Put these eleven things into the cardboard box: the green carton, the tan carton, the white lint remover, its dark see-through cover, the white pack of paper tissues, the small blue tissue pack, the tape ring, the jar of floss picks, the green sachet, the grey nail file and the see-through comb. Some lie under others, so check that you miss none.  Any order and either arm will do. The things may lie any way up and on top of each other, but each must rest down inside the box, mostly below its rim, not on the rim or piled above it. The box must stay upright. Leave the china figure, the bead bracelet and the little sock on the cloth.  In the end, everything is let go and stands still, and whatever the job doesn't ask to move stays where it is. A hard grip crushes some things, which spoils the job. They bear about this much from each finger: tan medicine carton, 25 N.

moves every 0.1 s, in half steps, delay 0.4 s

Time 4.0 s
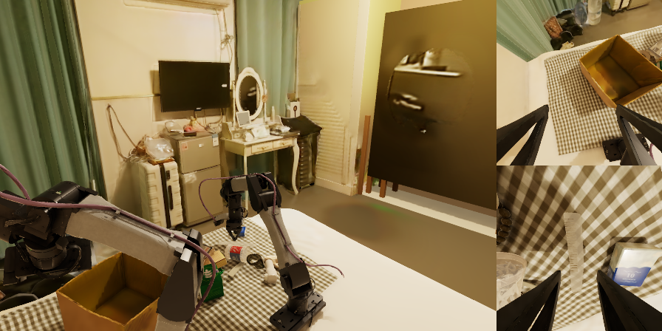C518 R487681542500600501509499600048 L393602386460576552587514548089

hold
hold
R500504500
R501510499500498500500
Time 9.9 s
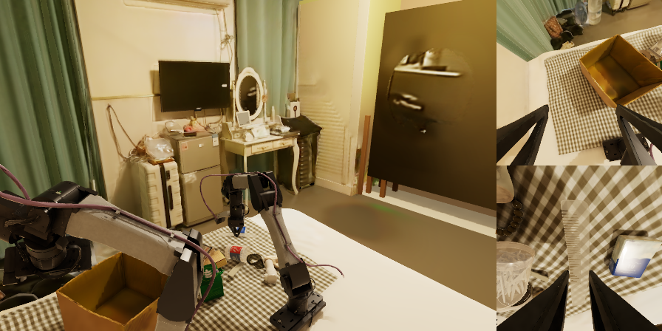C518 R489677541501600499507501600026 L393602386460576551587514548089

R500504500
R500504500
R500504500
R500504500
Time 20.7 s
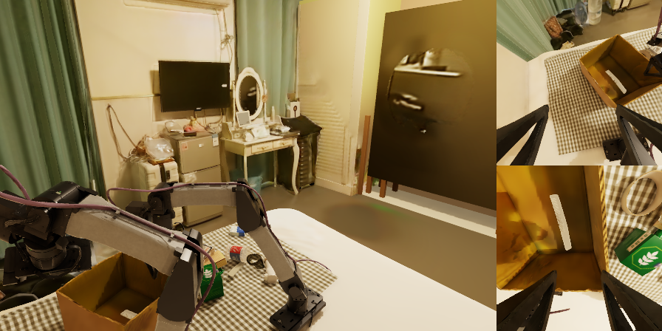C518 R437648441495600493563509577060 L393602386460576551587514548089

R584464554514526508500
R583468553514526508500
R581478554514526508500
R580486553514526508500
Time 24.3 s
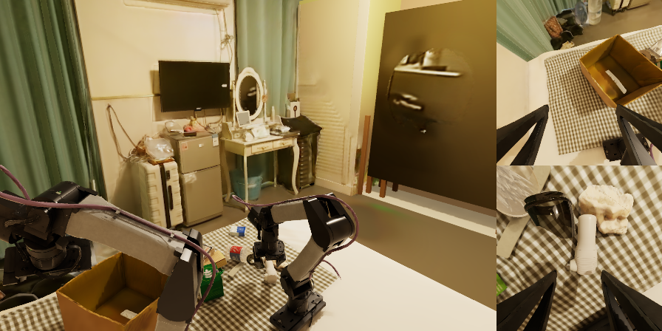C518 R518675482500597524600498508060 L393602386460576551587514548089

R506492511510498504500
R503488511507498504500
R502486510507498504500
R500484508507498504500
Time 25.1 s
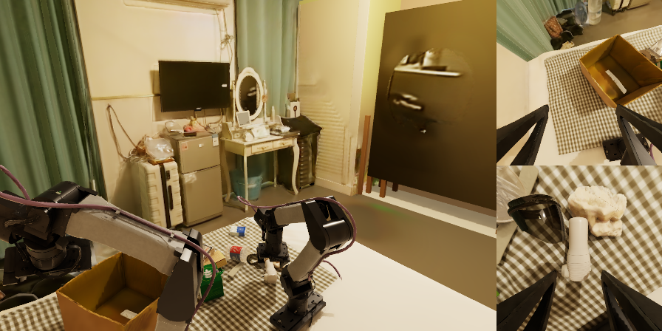C518 R521677483499597525600499506060 L393602386460576551587514548089

R499492504
R499494504
R499496501
hold
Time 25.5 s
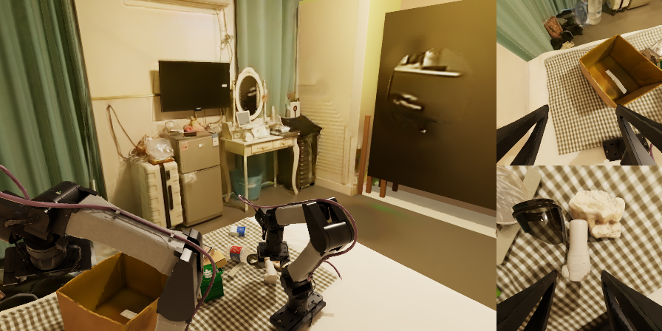C518 R522676484498596527600500507060 L393602386460576551587514548089

R499496501
hold
hold
hold
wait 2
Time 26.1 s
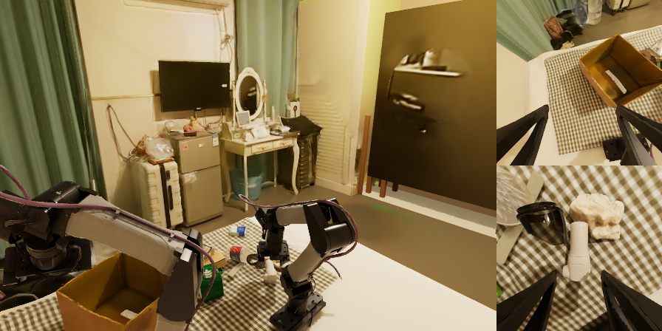C518 R521676484497596528600500507060 L393602386460576551587514548089

hold
hold
hold
R500502506
R499502510500504500500
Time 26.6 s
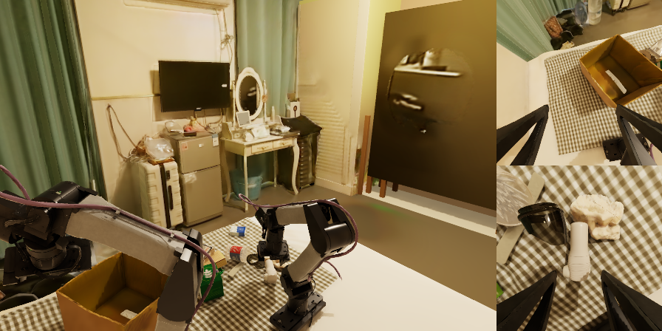C518 R521675484497596528600500507060 L393602386460576551587514548089

R496514516
R496526521
R497536523
R499538518
R500540511
R502532507
R502528507
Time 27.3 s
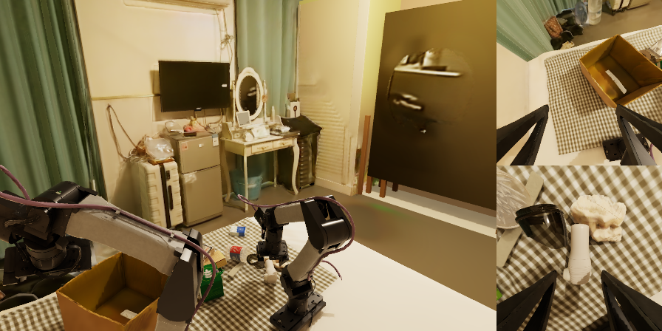C518 R521677486498596527600500507060 L393602386460576551587514548089

R503528506
R503532503
R503534500
R501532501
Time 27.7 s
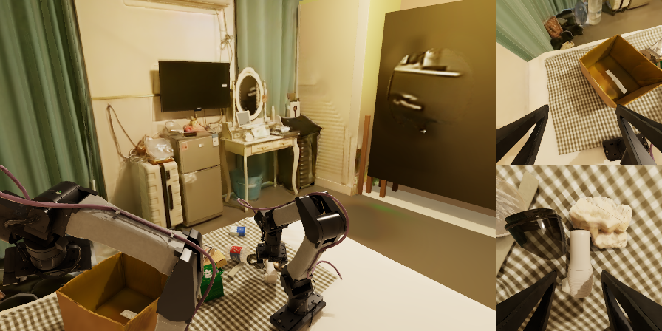C518 R521681488498596528600500506060 L393602386460576551587514548089

R503528500
R504522499
R504518496
R506516494
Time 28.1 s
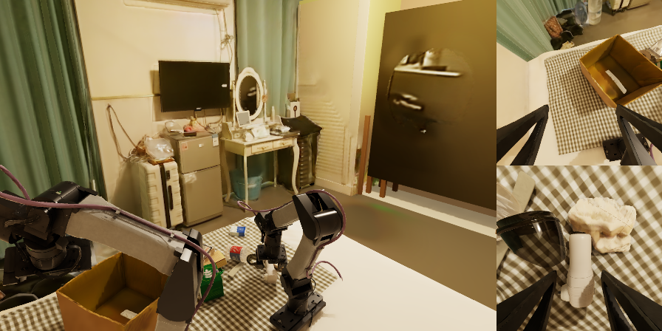C518 R520683489498596529600501505060 L393602386460576551587514548089

R504516493
R506516491
R506514491
R504508496
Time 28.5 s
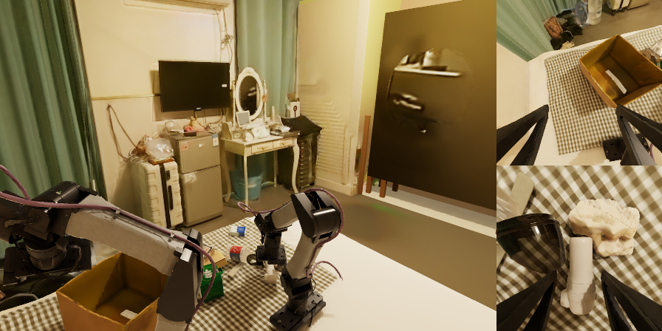C518 R520684490497596529600501505060 L393602386460576551587514548089

hold
hold
hold
hold
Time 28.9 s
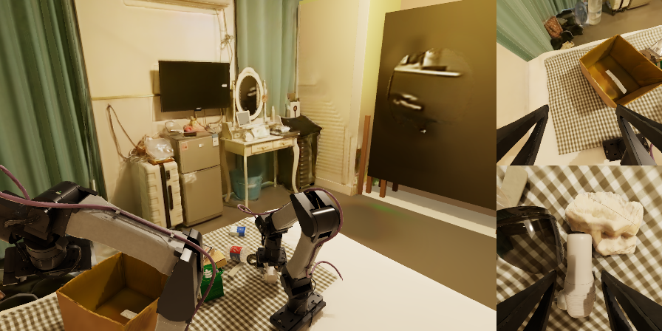C518 R521686489498596528600501506060 L393602386460576551587514548089

R499500499499500499495
R499500499499500499495
R499500499500500500490
R500498500500500500490
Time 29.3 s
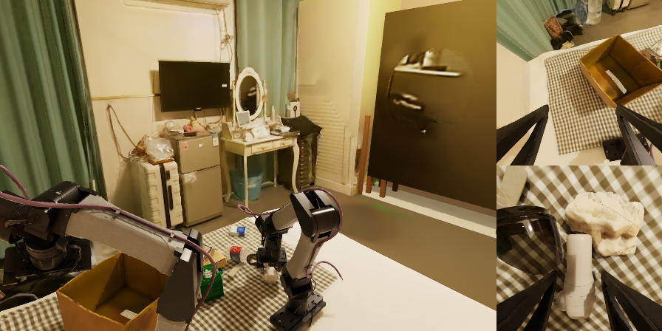C518 R521686490498596528600501506060 L393602386460576551587514548089

R500498500501500499490
R500498500501500499490
R500498500500502500490
R501498501500502500490
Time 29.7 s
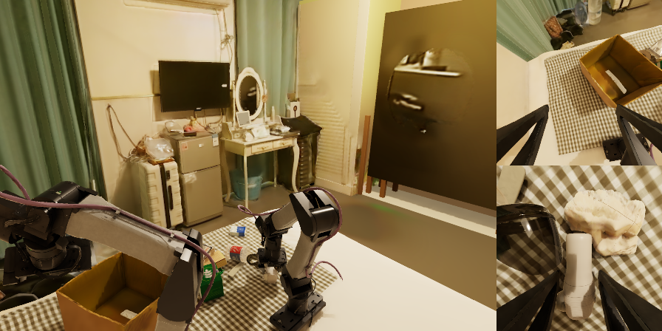C518 R521686489498596528600500506049 L393602386460576551587514548089

R501498501500502500490
R501498501500502500495
R500498500500500500495
R500498500500500500495
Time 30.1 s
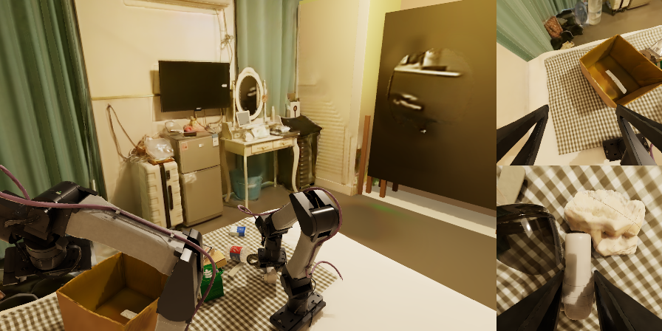C518 R521686489498596528600500506039 L393602386460576551587514548089

R500498500500500500505
hold
hold
R500494500
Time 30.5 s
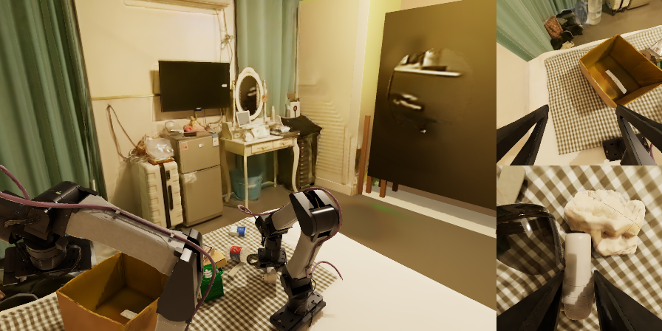C518 R521686489498596528600500506039 L393602386460576551587514548089

R500490500
R500476503
R497464506
R494446509
R494436506
R492436500
R487440493501498499500
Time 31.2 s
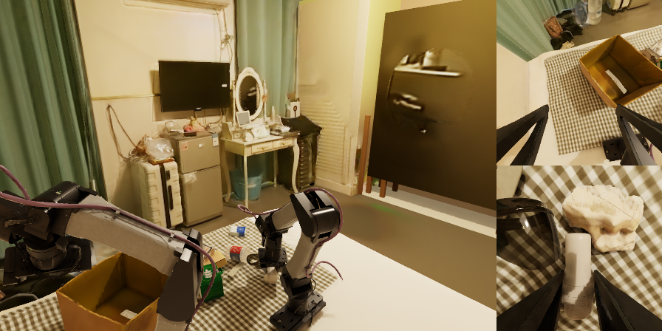C518 R521685488499596526600500506039 L393602386460576551587514548089

R477448486499494499500
R471454483499492496500
R463460484499492496500
R457464484500490497500
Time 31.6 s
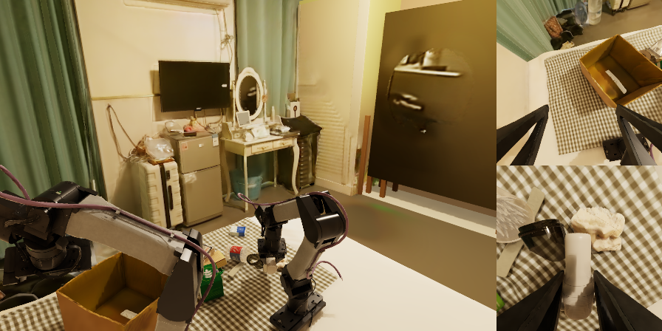C518 R520676490498596529600501506039 L393602386460576551587514548089

R455468484500492497500
R452470484500492497500
R447468485501492496500
R445466485501490496500
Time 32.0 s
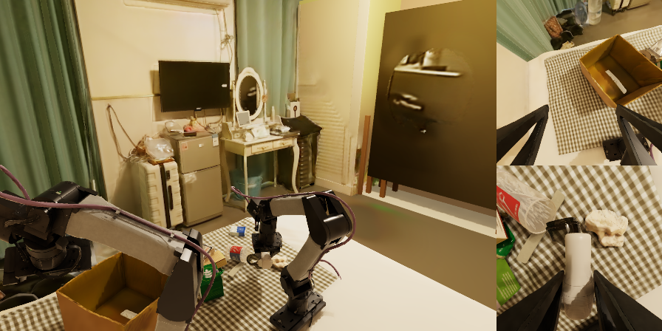C518 R514668487497596528599500513039 L393602386460576551587514548089

R442464485503490497500
R440464484503490497500
R436462480501488496500
R432460481501488496500
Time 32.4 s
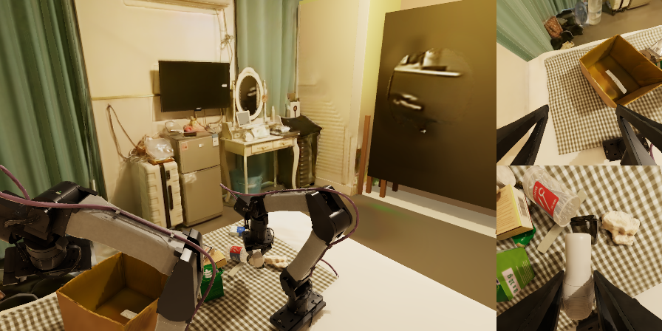C518 R506663483495596527598499521039 L393602386460576551587514548089

R453472488501494496500
R453472488503492497500
R449470484503490494500
R449470487504490496500
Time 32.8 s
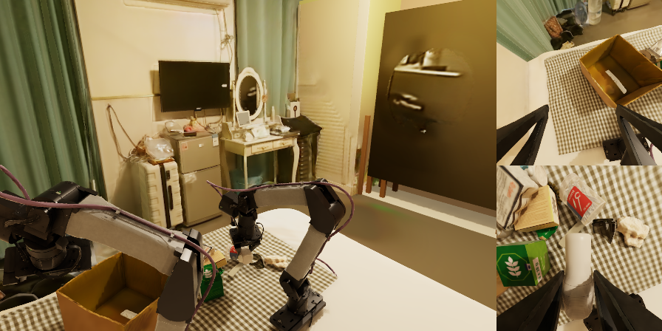C518 R495657480494596527595498531039 L393602386460576551587514548089

R442468485503488497500
R443468484504488496500
R447470485503488494500
R439468482504486496500
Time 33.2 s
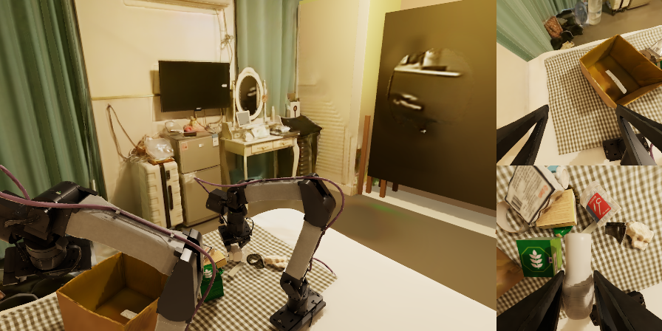C518 R486652476493596527593497537039 L393602386460576551587514548089

R439468482503486494500
R446472484504488496500
R442474482504486496500
R443474481504484493500
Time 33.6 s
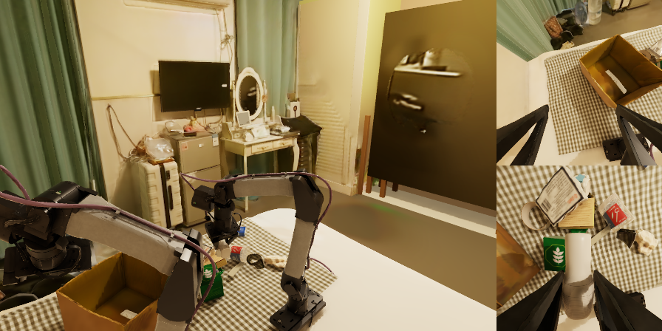C518 R476647473491596527589496545039 L393602386460576551587514548089

R452480486504488493500
R445484485504486493500
R442486482504484493500
R428490477504480493500
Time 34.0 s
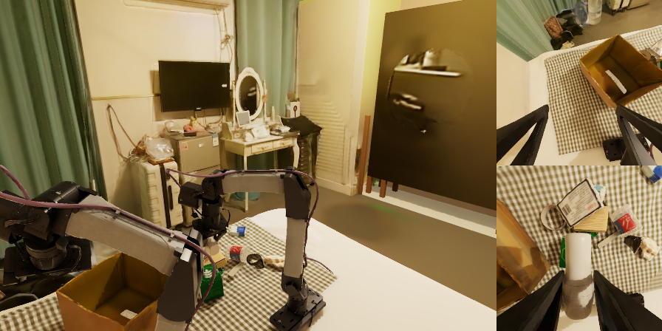C518 R466642469489596527585495552039 L393602386460576551587514548089

R420496473506476494500
R425504474506476491500
R426506476506476491500
R429506478507476493500
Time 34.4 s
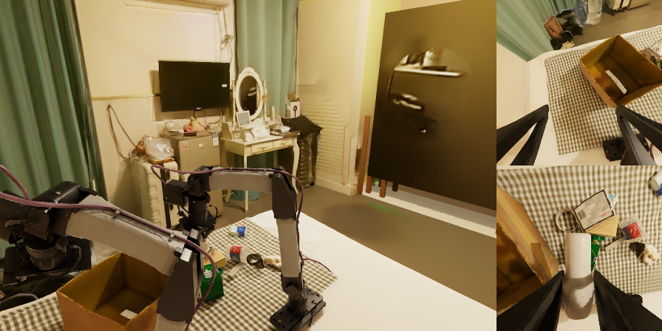C518 R456638466488596526581494558039 L393602386460576551587514548089

R430506480508476494500
R429506478508476497500
R425508477508474500500
R419510474510472504500
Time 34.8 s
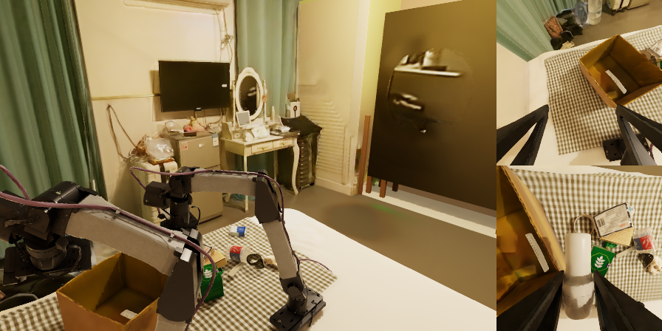C518 R443637461487596526575493566039 L393602386460576551587514548089

R415510473510470510500
R439508482509478508500
R430508483512478514500
R418504481513476521500
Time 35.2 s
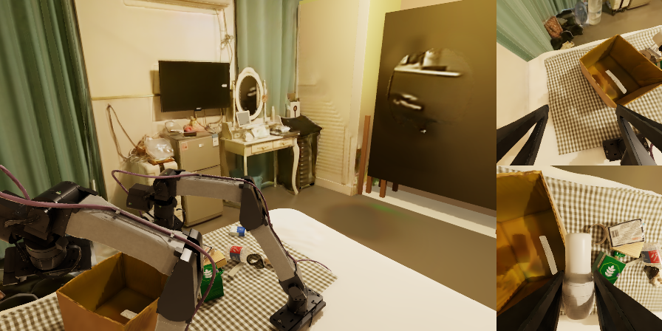C518 R431637457482595526567492574039 L393602386460576551587514548089

R423504484512480520500
R422518483510480518500
R422530485510480515500
R425556488509484508500
